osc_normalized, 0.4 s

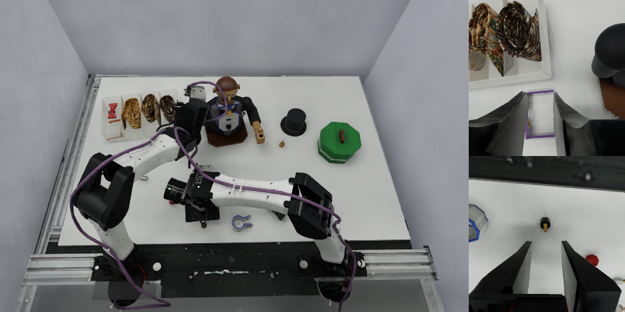R 136 86 64, 29 7 -95, -9 99 4, 37. L 446 152 137, 87 19 -45, 8 -97 -25, 27. Camera -170 17 962, 50 -3 -87, -2 -100 3

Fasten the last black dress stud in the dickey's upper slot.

[-0.009, 0.016, -0.007, -0.005, 0.012, -0.002, 0.19, 0.000, 0.000, 0.000, 0.000, 0.000, 0.000, 0.38]
